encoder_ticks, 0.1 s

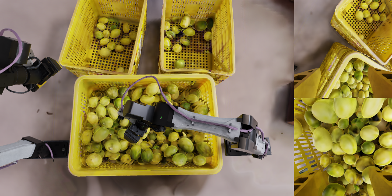R joints 75 129 115 -51 -19 22, 82 61 298, -22 47 -86, 80 -42 -43, 70. L joints -21 80 85 -74 0 -56, 279 361 423, 34 -13 -93, 53 -79 30, 69. Camera 43 10 1070, 22 -1 -98, -1 -100 1
2903,3519,3356,1468,1829,2296,70,1810,2957,3017,1207,2053,1406,69

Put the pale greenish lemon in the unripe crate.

2908,3548,3340,1495,1841,2303,71,1810,2957,3017,1207,2053,1406,69
